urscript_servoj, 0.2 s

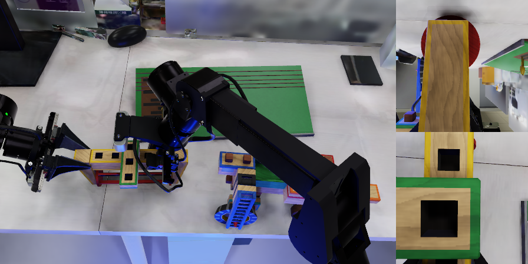R joints 43 133 125 -64 -20 -51, 341 95 89, -5 44 -90, 99 12 1, 31. L joints 13 106 69 -62 61 -77, 326 223 96, 10 -87 -48, 99 12 -2, 31. Camera -10 8 700, 57 0 -82, 7 -100 5
servoj([0.7428, 2.3229, 2.1786, -1.1156, -0.3423, -0.8941]) # right
rq_move(164) # right
servoj([0.2255, 1.8481, 1.1968, -1.0803, 1.0722, -1.3508]) # left
rq_move(165) # left

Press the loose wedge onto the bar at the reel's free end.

servoj([0.7440, 2.3198, 2.1718, -1.1077, -0.3410, -0.8924]) # right
rq_move(105) # right
servoj([0.2262, 1.8481, 1.1968, -1.0798, 1.0728, -1.3532]) # left
rq_move(255) # left
